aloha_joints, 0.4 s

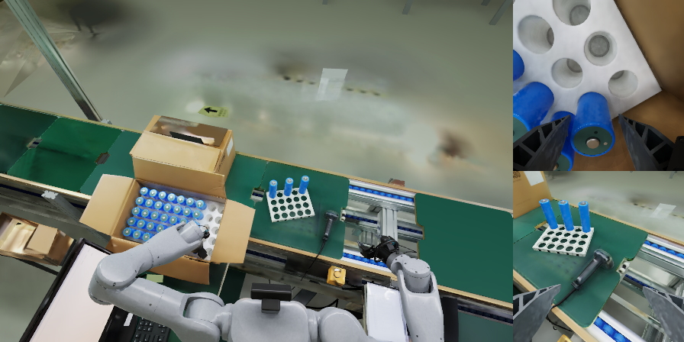R joints 11 33 -13 -119 67 34 31, 351 -401 259, 74 31 -60, 37 -93 -2, 82. L joints 116 29 -88 -123 -85 48 -3, 310 328 117, 14 6 -99, -69 -71 -14, 50. Camera -82 30 1354, 56 4 -83, 6 -100 0
[2.017, 0.511, -1.537, -2.149, -1.483, 0.834, -0.050, 0.60, 0.196, 0.583, -0.219, -2.075, 1.161, 0.590, 0.545, 0.99]

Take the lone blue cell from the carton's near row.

[2.024, 0.531, -1.533, -2.147, -1.498, 0.823, -0.037, 0.00, 0.196, 0.583, -0.219, -2.075, 1.161, 0.590, 0.545, 0.99]
